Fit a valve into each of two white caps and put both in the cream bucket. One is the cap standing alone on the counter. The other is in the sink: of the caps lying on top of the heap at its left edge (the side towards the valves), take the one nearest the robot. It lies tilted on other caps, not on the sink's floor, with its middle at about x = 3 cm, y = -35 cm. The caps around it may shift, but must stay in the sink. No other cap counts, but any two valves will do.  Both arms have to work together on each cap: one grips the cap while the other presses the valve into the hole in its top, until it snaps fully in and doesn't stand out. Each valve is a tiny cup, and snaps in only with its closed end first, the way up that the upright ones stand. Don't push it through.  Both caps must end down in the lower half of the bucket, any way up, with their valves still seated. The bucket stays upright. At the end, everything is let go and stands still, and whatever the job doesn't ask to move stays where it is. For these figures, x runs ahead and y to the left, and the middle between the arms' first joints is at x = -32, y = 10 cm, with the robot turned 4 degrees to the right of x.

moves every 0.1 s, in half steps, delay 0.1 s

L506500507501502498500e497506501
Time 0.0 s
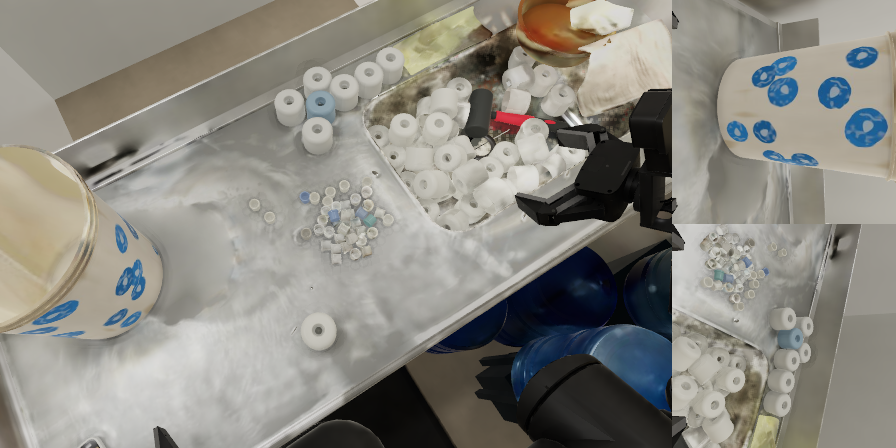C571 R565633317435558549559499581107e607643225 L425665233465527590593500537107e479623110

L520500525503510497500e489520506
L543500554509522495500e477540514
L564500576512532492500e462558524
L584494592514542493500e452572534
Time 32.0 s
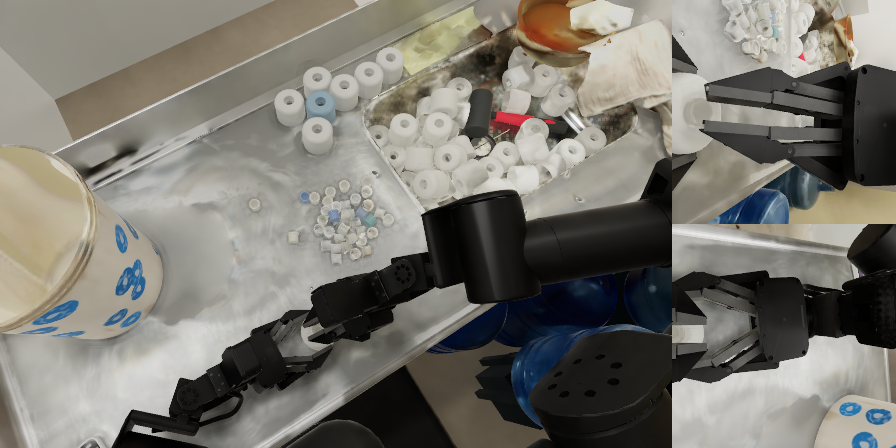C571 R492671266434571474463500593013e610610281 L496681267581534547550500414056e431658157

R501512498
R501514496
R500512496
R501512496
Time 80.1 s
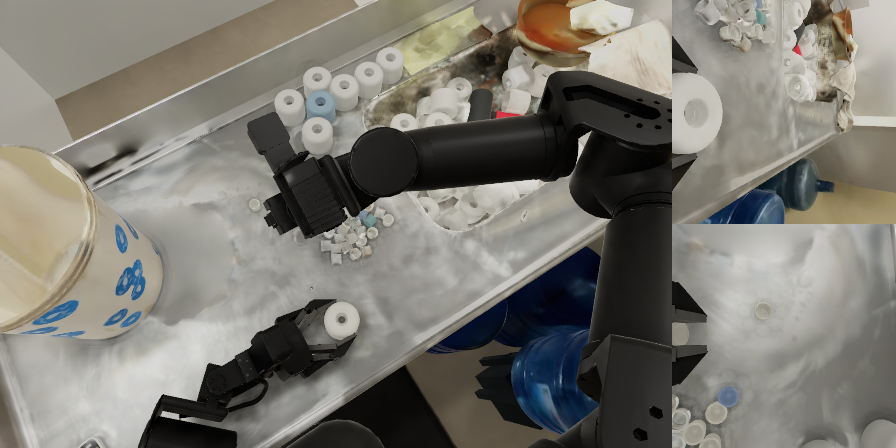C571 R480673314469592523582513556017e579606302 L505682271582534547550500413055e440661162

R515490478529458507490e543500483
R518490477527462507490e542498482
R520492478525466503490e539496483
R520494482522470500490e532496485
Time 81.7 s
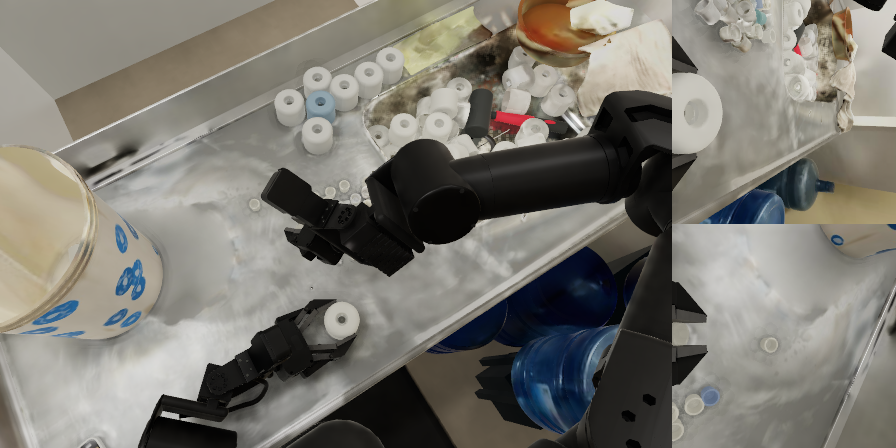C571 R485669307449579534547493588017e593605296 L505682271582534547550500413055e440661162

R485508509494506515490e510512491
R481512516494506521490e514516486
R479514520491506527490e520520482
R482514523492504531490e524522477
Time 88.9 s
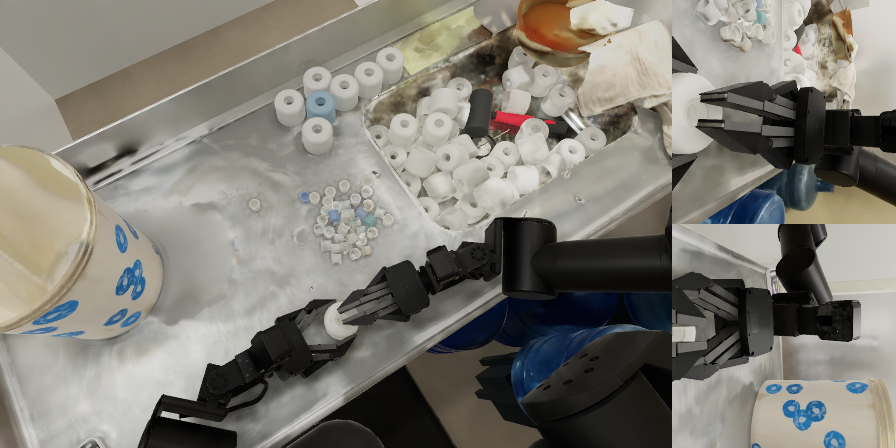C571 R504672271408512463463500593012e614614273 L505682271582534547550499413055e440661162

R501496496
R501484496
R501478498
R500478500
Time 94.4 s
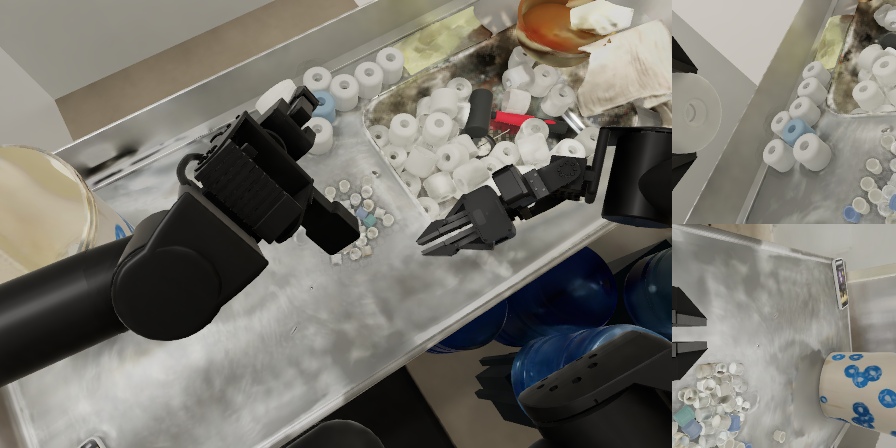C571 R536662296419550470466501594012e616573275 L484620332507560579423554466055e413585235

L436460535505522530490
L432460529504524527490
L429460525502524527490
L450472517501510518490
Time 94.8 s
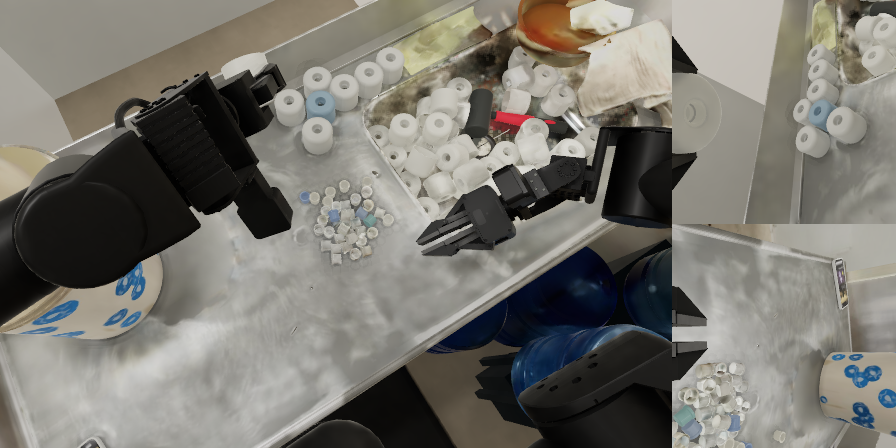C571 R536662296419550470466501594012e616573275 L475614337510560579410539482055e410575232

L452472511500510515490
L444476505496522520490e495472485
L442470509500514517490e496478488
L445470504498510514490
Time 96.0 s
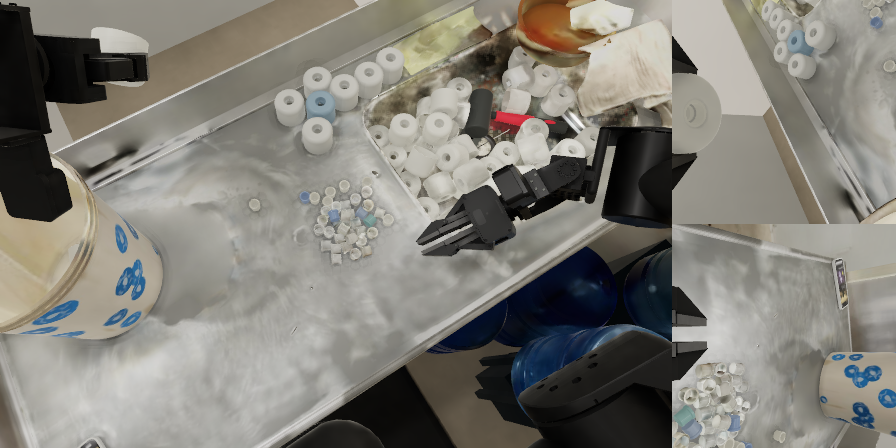C571 R536662296419550470466501594012e616573275 L439600333513575564401504515055e411556224

L459484484493506508490
L463490481491502507490
L451498465485504511490
L438492460484506513490
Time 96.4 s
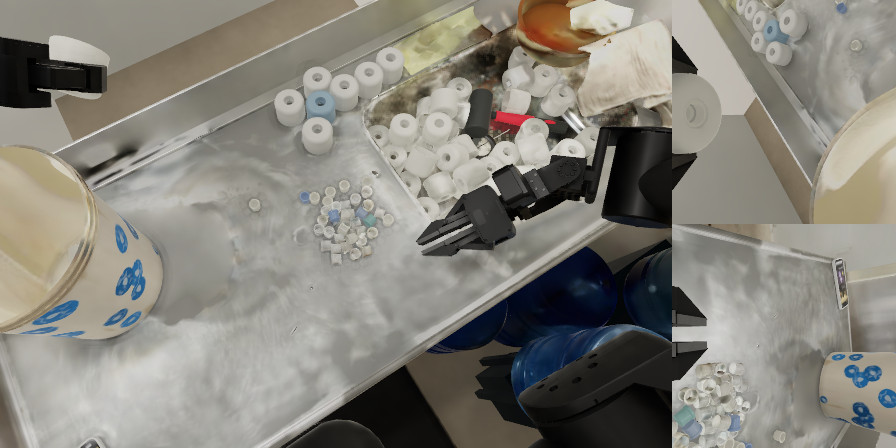C571 R536662296419550470466501594012e616573275 L429599327511581557402499520055e413552223

L464492477491504507490
L467500474489500506490
L458510459481502510490
L446510452480500513490
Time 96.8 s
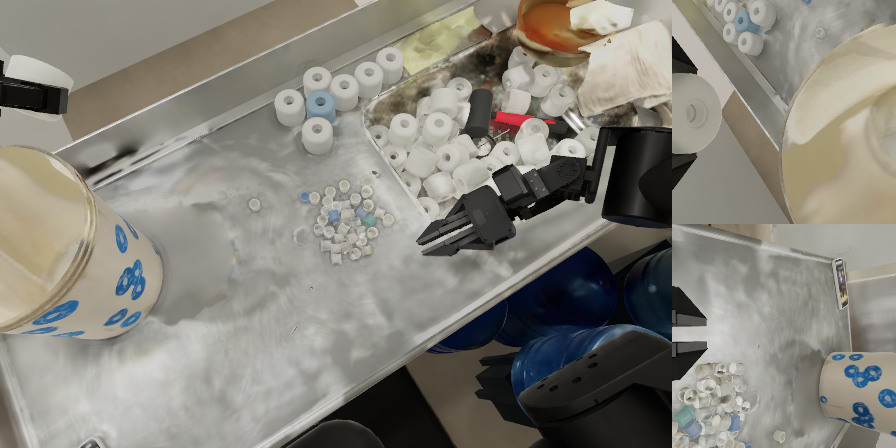C571 R536662296419550470466501594012e616573275 L420599320507588548403496523055e415549222

L452518453480500513490
L457530452478500511490
L461536452478500511490
L468546457481500510490
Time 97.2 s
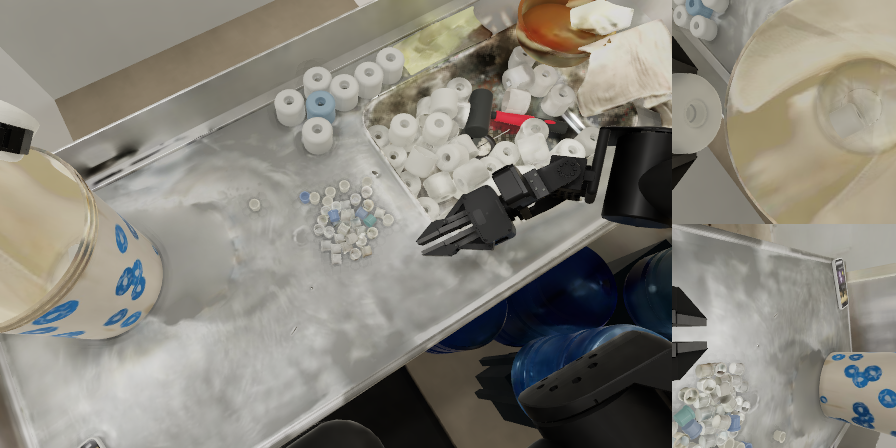C571 R536662296419550470466501594012e616573275 L410603310500594534403491524055e415547221

L475556460482500508490
L475562460480500507490e500500500
L483542474488500504490e506494500
L489542485490504503490
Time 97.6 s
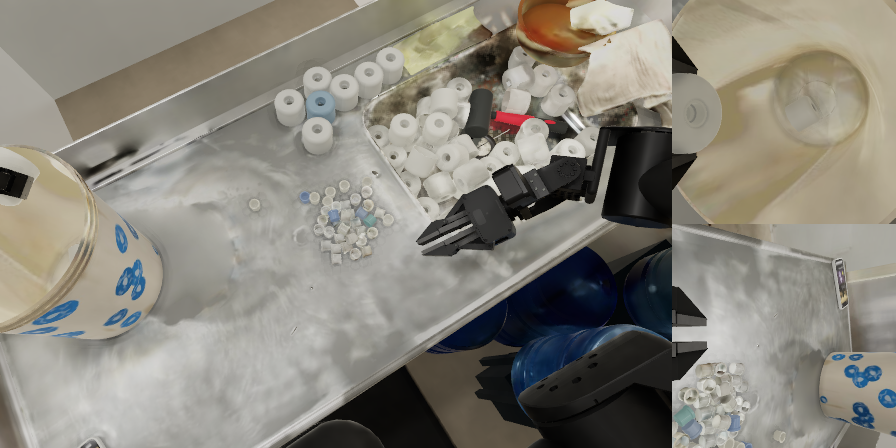C571 R536662296419550470466501594012e616573275 L405614302496598522404490526055e414548221

L494556487488506502490
L497576481487506501490
L501554487491506501490
L499554491493506497490
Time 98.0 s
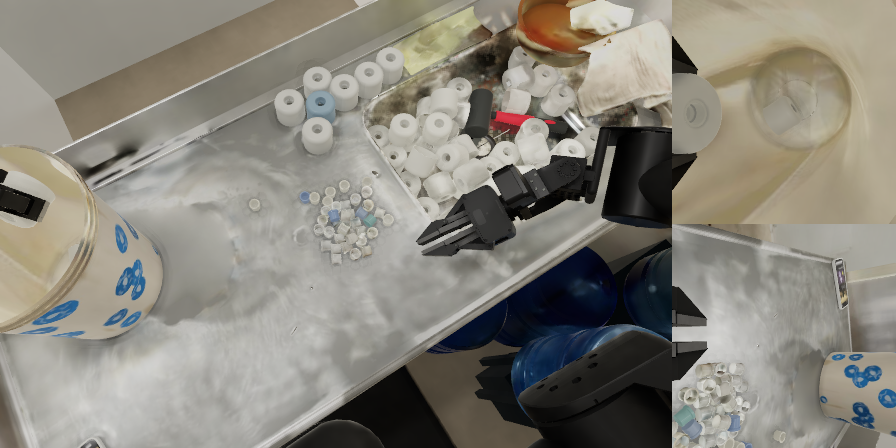C571 R536662296419550470466501594012e616573275 L404625299495599515405491530055e414551223

L502564494491508494490
L504578491489510496490
L505554493493506497490
L509554495495508496490
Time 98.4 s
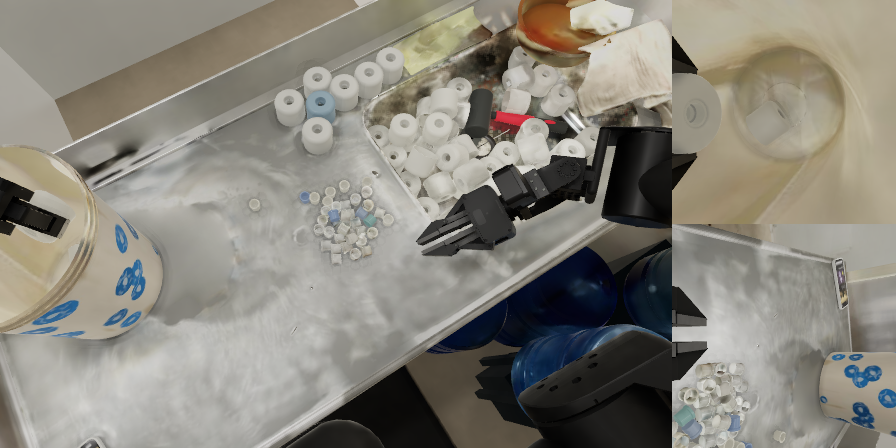C571 R536662296419550470466501594012e616573275 L404637298498600510407495535055e412556225

L511566500494510493490
L511580494493510491490
L508556497496508494490
L509552495494510493490
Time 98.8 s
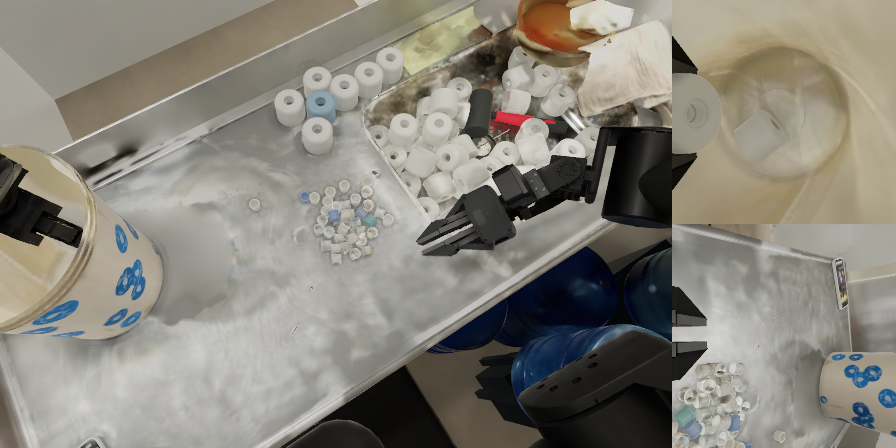C571 R536662296419550470466501594012e616573275 L406649298503600507409500542055e410562227

L510562497495512491490
L515574495496512490490
L512554496497508492490
L508544497497508492490
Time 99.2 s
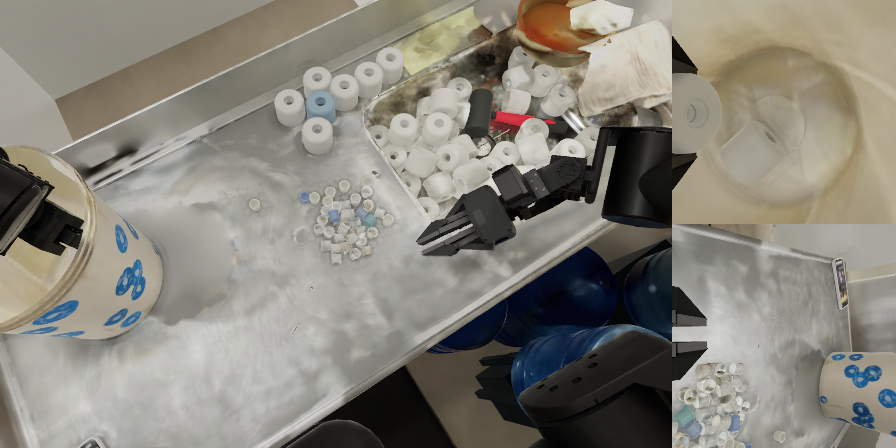C571 R536662296419550470466501594012e616573275 L409660298510599504413507549055e409568228

L504540500499508493490
L506538496498508495490e489534500
L506530496498506495490e489530500
L510526497499502493490
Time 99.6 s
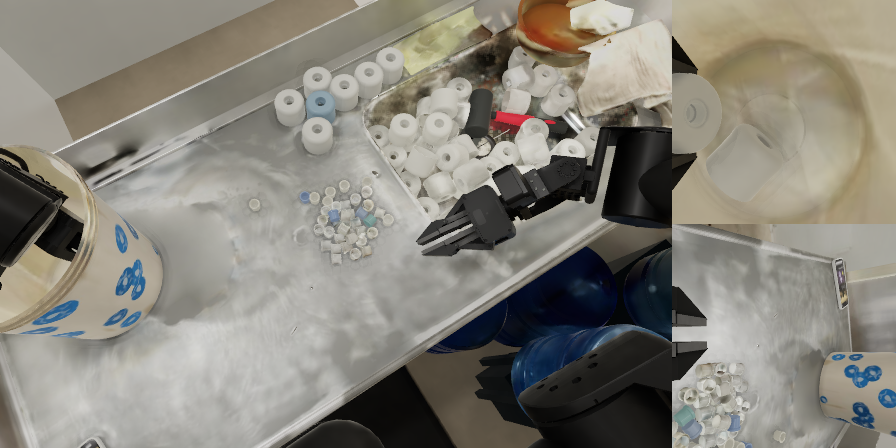C571 R536662296419550470466501594012e616573275 L410668298514599502416511554055e408573229

L504520500500504496490
L504516500
L503516499499502497490
L501516498499504497490
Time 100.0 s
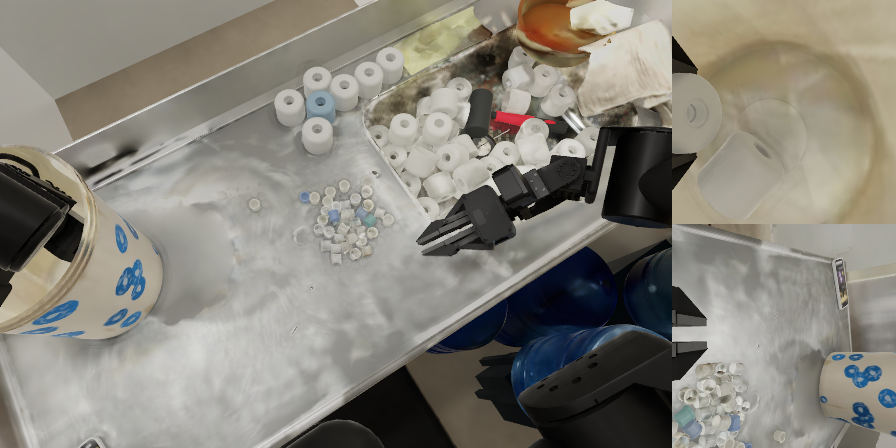C571 R536662296419550470466501594012e616573275 L411671298517599501418514555055e408576229

L501516498
L503512499
L502506501e494512498
Le494510498
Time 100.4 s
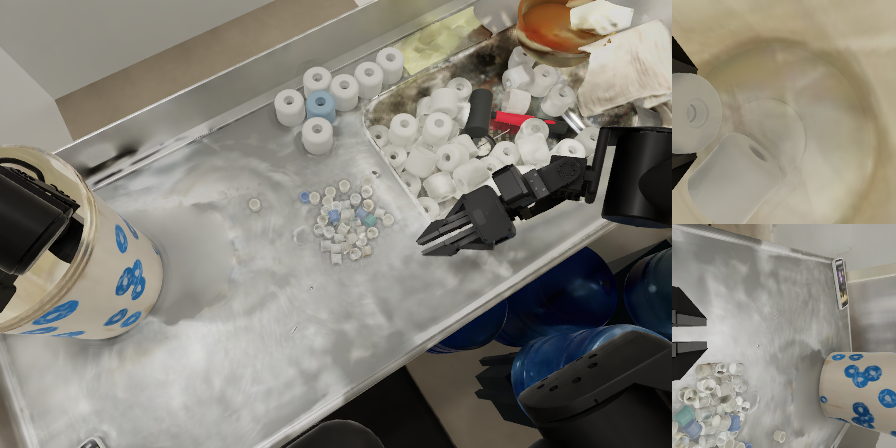C571 R536662296419550470466501594012e616573275 L411674297517598500419514557055e407578230

hold
hold
hold
hold
L498500499501500498514
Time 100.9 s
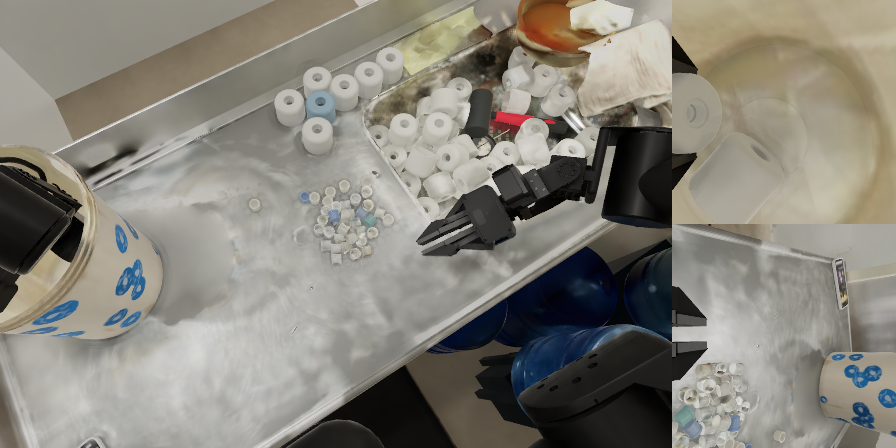C571 R536662296419550470466501594012e616573275 L412674298518598500419514557055e407579230

L498498499501500498512
L490454503501490509509
L481410503501480518500
L480378511508480518500
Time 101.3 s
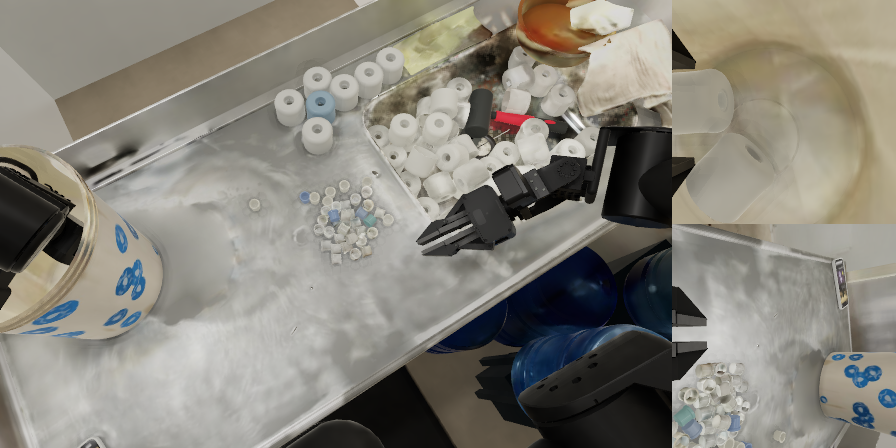C571 R536662296419550470466501594012e616573275 L410669296514599500415512552065e407576229

L481376510510480519500
L480376507511480515500
L484376509512482513500
L485376511513484512500
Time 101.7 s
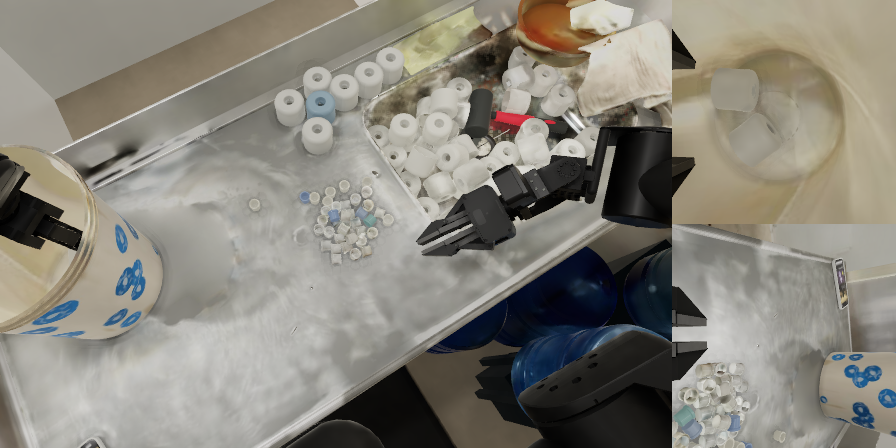C571 R536662296419550470466501594012e616573275 L406648297502600506408500540065e408565226

L490374515514486508500
L497376523520488504500
L503378529523490503500
L503426519513494501500e522458487
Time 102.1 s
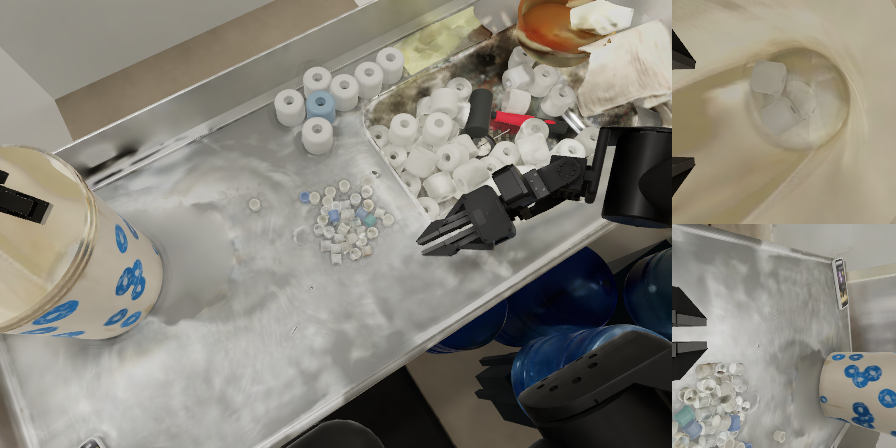C571 R536662296419550470466501594012e616573275 L404621300495598517405491528065e412553223

L503472508e517476496
L496496500
hold
hold
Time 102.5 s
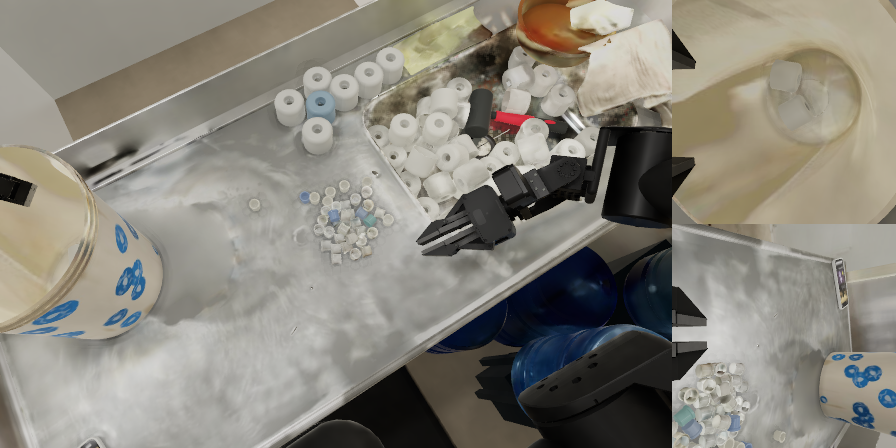C571 R536662296419550470466501594012e616573275 L405615302495598520404490526065e414549221

hold
hold
hold
hold
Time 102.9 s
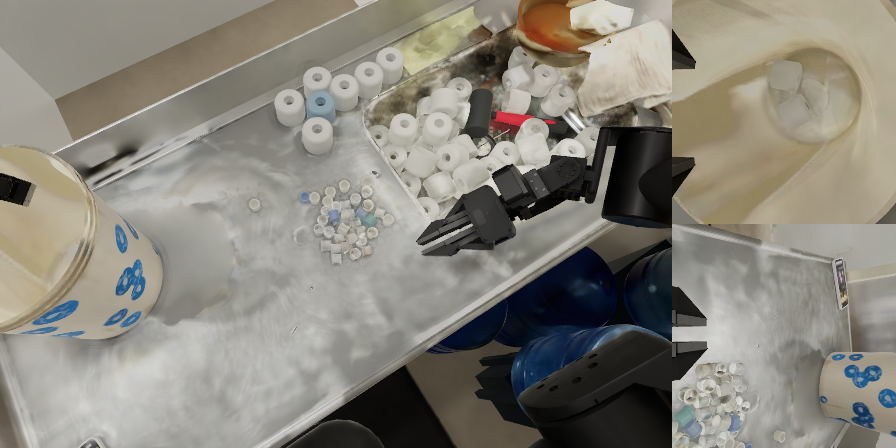C571 R536662296419550470466501594012e616573275 L404615302495598520404489526065e414549221

hold
hold
hold
hold
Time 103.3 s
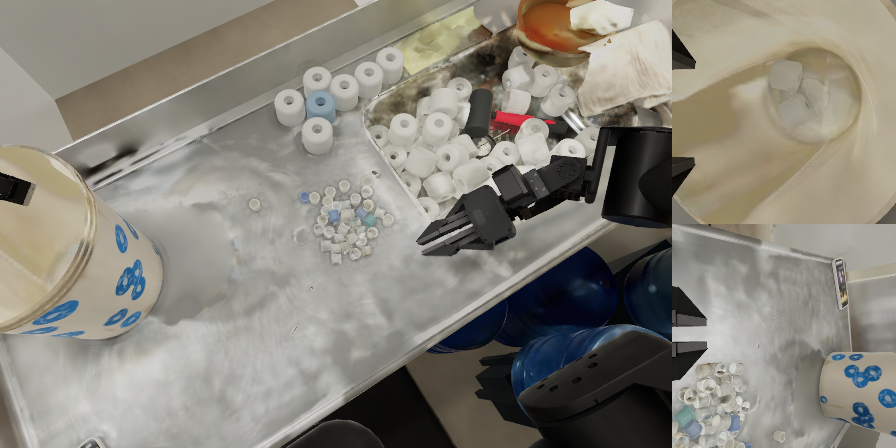C571 R536662296419550470466501594012e616573275 L404615302495598520404489526065e414549221

hold
hold
hold
hold
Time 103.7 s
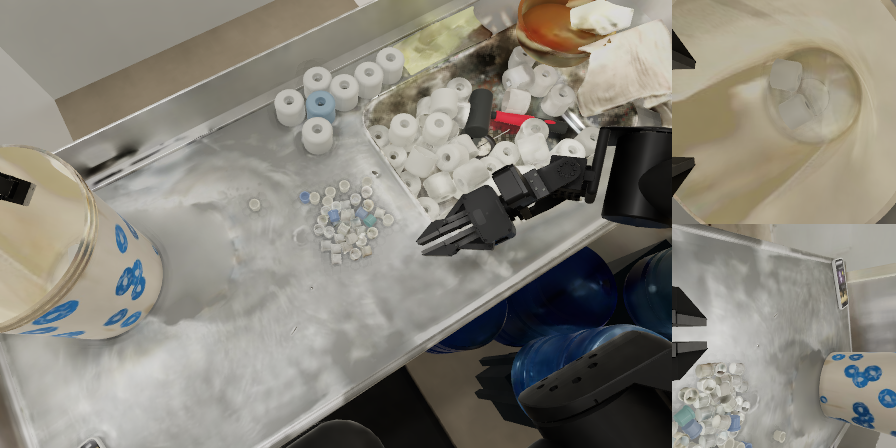C571 R536662296419550470466501594012e616573275 L404615302495598520404489526065e414549221

done
